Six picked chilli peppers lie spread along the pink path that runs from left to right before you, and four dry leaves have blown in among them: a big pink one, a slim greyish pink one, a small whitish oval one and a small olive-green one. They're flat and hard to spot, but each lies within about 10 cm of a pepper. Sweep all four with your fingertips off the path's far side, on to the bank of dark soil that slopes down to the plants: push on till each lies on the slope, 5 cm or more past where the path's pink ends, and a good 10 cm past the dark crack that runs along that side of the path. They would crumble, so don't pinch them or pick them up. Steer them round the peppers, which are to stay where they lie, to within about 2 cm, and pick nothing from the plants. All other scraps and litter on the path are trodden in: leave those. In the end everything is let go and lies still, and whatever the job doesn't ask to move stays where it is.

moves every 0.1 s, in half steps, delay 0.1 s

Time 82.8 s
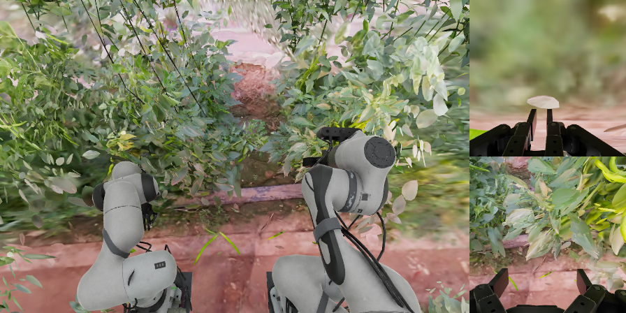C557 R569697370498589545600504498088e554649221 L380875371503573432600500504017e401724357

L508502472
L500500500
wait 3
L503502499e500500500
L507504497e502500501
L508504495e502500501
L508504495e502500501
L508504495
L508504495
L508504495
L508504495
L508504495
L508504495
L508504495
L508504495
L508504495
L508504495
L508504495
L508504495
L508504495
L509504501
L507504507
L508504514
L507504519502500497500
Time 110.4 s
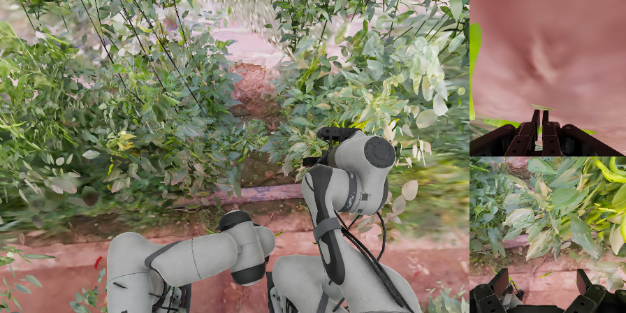C557 R569697370498589545600504498088e554649221 L477875341436574523467500406007e503712306

L528502485
L528502485
L531502484
L531502484
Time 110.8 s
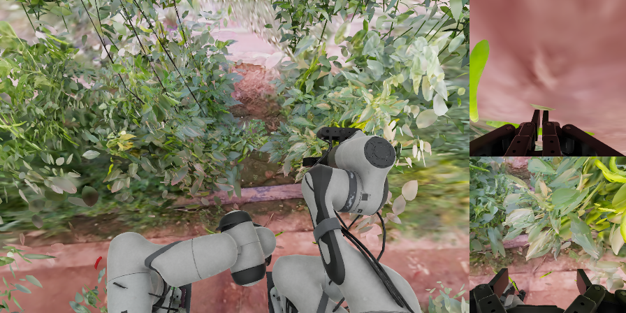C557 R569697370498589545600504498088e554649221 L479875340436574523467501405007e503712306

L531502484
L528502485
L527502486e499500502
L527502486e499500502
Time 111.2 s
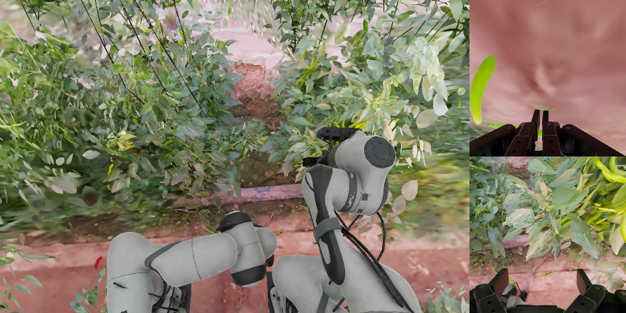C557 R569697370498589545600504498088e554649221 L482875339436574523467501406007e503712305

L528502485
L527502486
L525502490
L525502490
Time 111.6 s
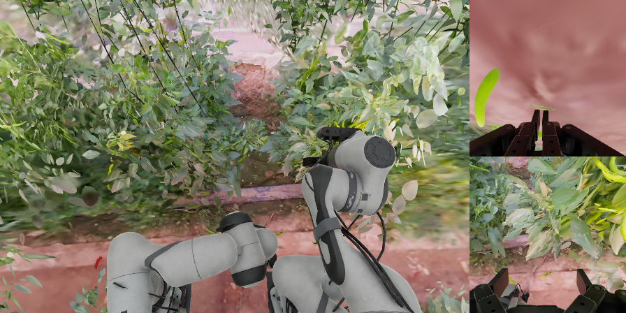C557 R569697370498589545600504498088e554649221 L485875337436574523467500406007e504712305

L525502490
L525502490
L522502490
L521502489
